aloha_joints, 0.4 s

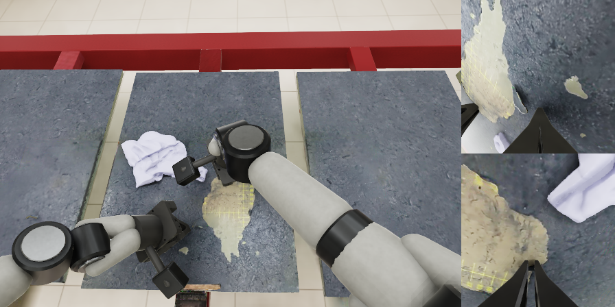R joints -36 -6 -45 -52 -55 16 -75, 533 27 13, 1 1 -100, 93 37 2, 6. L joints -24 55 -51 -100 -56 -23 -26, 417 116 13, 28 -49 -82, -40 72 -57, 0. Camera 268 8 570, 50 3 -87, 1 -100 -3
[-0.412, 0.952, -0.889, -1.742, -0.982, -0.402, -0.451, 0.00, -0.636, -0.100, -0.786, -0.916, -0.956, 0.279, -1.302, 0.06]

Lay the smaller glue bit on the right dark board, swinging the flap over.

[-0.408, 0.958, -0.890, -1.754, -0.985, -0.391, -0.449, 0.00, -0.645, -0.104, -0.780, -0.912, -0.955, 0.272, -1.318, 0.00]
